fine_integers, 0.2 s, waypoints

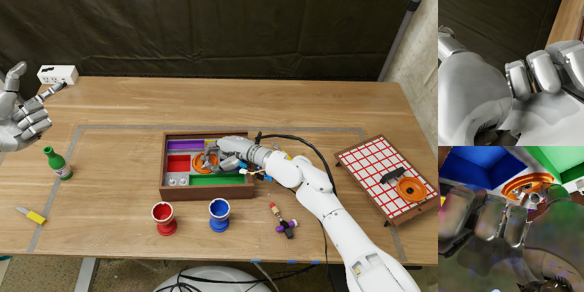R 572 17 57, -10 56 -82, -98 -21 -3, 16, tips -60 -152 225, -57 -177 226, -31 -147 129, -10 -149 125, 9 -156 118. L 525 339 441, 53 -75 40, 45 -15 -88, 95, tips -64 112 217, -67 226 217, -20 149 122, 1 151 118, 20 157 110. Camera 26 -13 889, 59 0 -80, -1 -100 0
57176,1672,5701,-20823,16686,6310,1601,-6016,-15181,22484,-5729,-17662,22577,-3085,-14675,12946,-997,-14875,12542,919,-15565,11753,52475,33886,44149,-2332,13951,-19374,9492,-6418,11155,21735,-6729,22575,21657,-1993,14949,12182,90,15134,11808,2028,15684,10961

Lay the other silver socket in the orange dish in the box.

57286,1677,5815,-20823,16686,6310,1874,-6105,-15024,22547,-5767,-17755,22609,-3083,-14672,12950,-997,-14875,12542,917,-15570,11749,52475,33883,44155,-2311,13947,-19367,9500,-6417,11149,21734,-6729,22575,21657,-1995,14954,12176,89,15134,11808,2028,15684,10961
